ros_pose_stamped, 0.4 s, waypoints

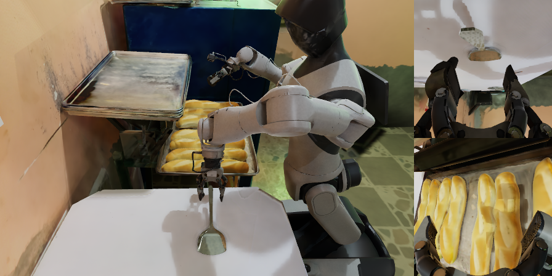R 410 -411 218, 80 31 -52, 8 -90 -42, 121. L 412 291 87, 4 48 -88, -100 9 0, 59. Camera 435 916 786, -1 -82 -57, -100 1 0
right_pose: {position: {x: 0.4102, y: -0.4112, z: 0.2179}, orientation: {x: -0.869, y: 0.059, z: -0.445, w: 0.210}}
right_gripper: {position: 0.1206}
left_pose: {position: {x: 0.4123, y: 0.2907, z: 0.0871}, orientation: {x: -0.654, y: 0.714, z: 0.170, w: 0.183}}
left_gripper: {position: 0.0593}

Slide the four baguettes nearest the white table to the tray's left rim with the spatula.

right_pose: {position: {x: 0.4102, y: -0.4113, z: 0.2176}, orientation: {x: -0.869, y: 0.059, z: -0.445, w: 0.210}}
left_pose: {position: {x: 0.4122, y: 0.2841, z: 0.1254}, orientation: {x: -0.653, y: 0.714, z: 0.170, w: 0.186}}
left_gripper: {position: 0.0598}
